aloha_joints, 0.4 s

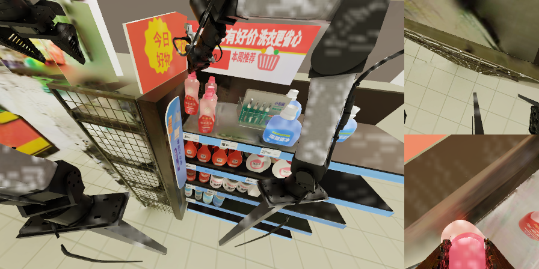R joints 38 110 114 -51 6 6, 417 -2 257, 59 34 -74, 50 -87 0, 27. L joints 11 78 99 -85 5 10, 275 354 303, 46 1 -89, 0 -100 -1, 94. Camera -126 27 367, 75 -13 -65, -12 -99 6
[0.195, 1.353, 1.732, -1.476, 0.085, 0.179, 1.00, 0.664, 1.927, 1.988, -0.887, 0.096, 0.098, 0.28]

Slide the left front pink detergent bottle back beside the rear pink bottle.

[0.195, 1.353, 1.732, -1.476, 0.085, 0.179, 1.00, 0.600, 1.955, 1.908, -0.818, 0.036, 0.028, 0.20]
